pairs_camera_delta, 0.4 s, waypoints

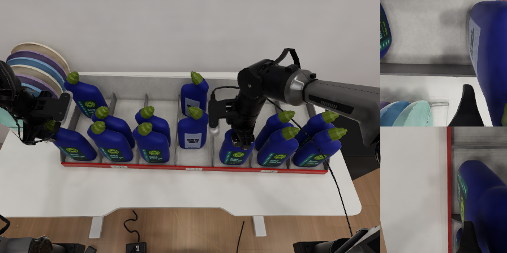R 126 23 609, -1 51 86, 1 -86 51, 49. L -372 8 615, 0 46 89, -1 89 -46, 50. Camera 725, 1 -51 -86

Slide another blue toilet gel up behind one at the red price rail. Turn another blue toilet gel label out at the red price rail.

R: position x=+1 y=-23 z=-41 rotation rx=-0.3 ry=+0.3 rz=+0.5 grip=+6 | L: position x=+0 y=-21 z=-42 rotation rx=-1.0 ry=+0.1 rz=+0.0 grip=+6
